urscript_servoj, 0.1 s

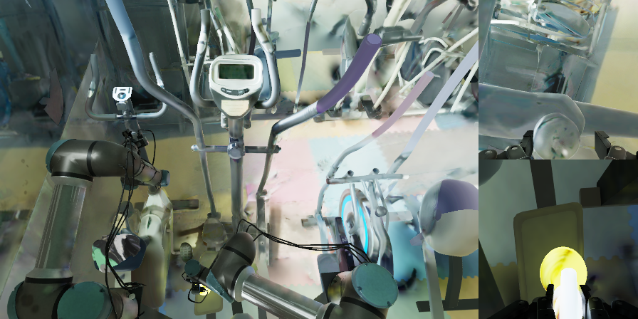R joints 147 23 51 -163 -90 62, 214 190 358, 0 0 -100, 9 100 0, 33. L joints 83 -17 86 -212 -73 -111, 838 490 864, 80 20 -56, -50 -28 -82, 73. Camera -132 -24 2043, 56 -2 -83, -6 -100 -1
servoj([2.5682, 0.3998, 0.8841, -2.8522, -1.5702, 1.0903]) # right
rq_move(160) # right
servoj([1.4419, -0.3047, 1.4946, -3.7022, -1.2705, -1.9423]) # left
rq_move(43) # left

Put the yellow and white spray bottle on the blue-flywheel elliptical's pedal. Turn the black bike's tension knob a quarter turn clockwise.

servoj([2.5680, 0.3998, 0.8833, -2.8504, -1.5702, 1.0899]) # right
rq_move(255) # right
servoj([1.4431, -0.2959, 1.4964, -3.7105, -1.2713, -1.8032]) # left
rq_move(45) # left
